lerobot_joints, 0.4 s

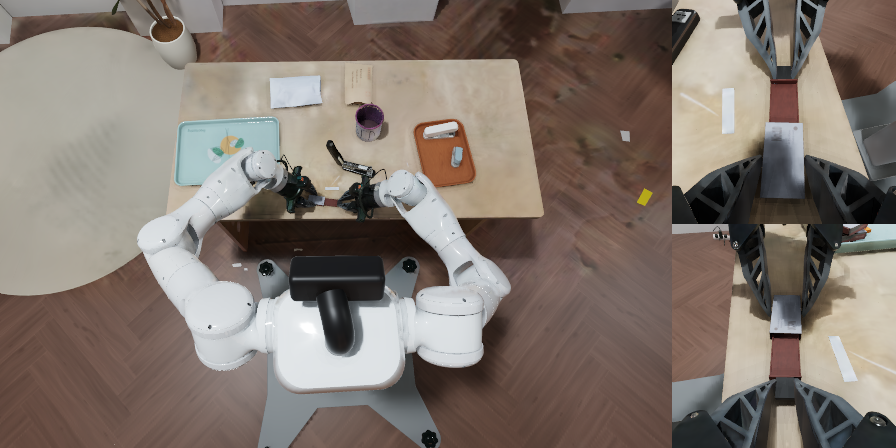R joints -69 -58 50 -85 3 18 56, 398 -18 12, 10 73 -67, 99 -13 0, 13. L joints 37 -48 -12 -75 -19 8 -58, 412 76 13, -8 -59 -80, -99 14 0, 30. Camera -39 -3 1189, 30 0 -95, -1 -100 -1
{"right_j1.pos": -68.9, "right_j2.pos": -57.5, "right_j3.pos": 50.3, "right_j4.pos": -85.2, "right_j5.pos": 3.4, "right_j6.pos": 18.5, "right_j7.pos": 56.0, "right_grip.pos": 16, "left_j1.pos": 37.0, "left_j2.pos": -48.4, "left_j3.pos": -12.2, "left_j4.pos": -75.2, "left_j5.pos": -18.8, "left_j6.pos": 7.5, "left_j7.pos": -58.2, "left_grip.pos": 38}

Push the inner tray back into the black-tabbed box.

{"right_j1.pos": -67.1, "right_j2.pos": -61.6, "right_j3.pos": 48.5, "right_j4.pos": -83.6, "right_j5.pos": 2.0, "right_j6.pos": 20.5, "right_j7.pos": 54.7, "right_grip.pos": 10, "left_j1.pos": 37.0, "left_j2.pos": -48.4, "left_j3.pos": -12.2, "left_j4.pos": -75.2, "left_j5.pos": -18.8, "left_j6.pos": 7.5, "left_j7.pos": -58.2, "left_grip.pos": 26}
